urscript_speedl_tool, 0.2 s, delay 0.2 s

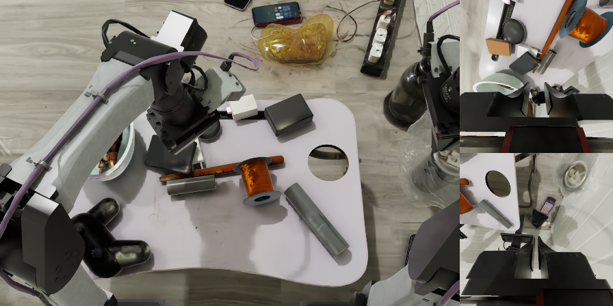R 300 640 274, 0 100 7, 99 0 10, 6. L -125 695 308, 17 98 6, 54 -4 -84, 33. Camera 833, -4 92 38, 100 5 0

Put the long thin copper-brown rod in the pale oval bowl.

speedl(in_tool([0.000, 0.000, 0.000, 0.00, 0.00, 0.00]), a=5) # right
rq_move(237) # right
speedl(in_tool([-0.009, 0.002, 0.113, -0.17, -0.09, 0.53]), a=5) # left
rq_move(161) # left
